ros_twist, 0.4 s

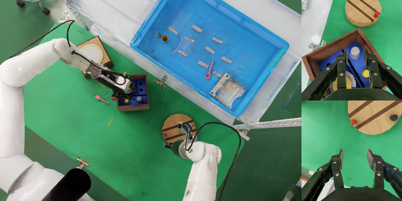R 393 -206 188, -6 21 -98, 37 -90 -21, 49. L 483 70 170, 14 -68 -72, -98 -20 0, 33. Camera 329 -141 1539, 13 10 -99, 60 -80 0

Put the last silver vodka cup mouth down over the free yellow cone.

right_twist: {linear: {x: 0.044, y: 0.045, z: 0.040}, angular: {x: 0.08, y: -0.16, z: 0.13}}
right_gripper: {position: 0.050}
left_twist: {linear: {x: -0.001, y: 0.001, z: -0.002}, angular: {x: -0.09, y: 0.40, z: 0.44}}
left_gripper: {position: 0.033}
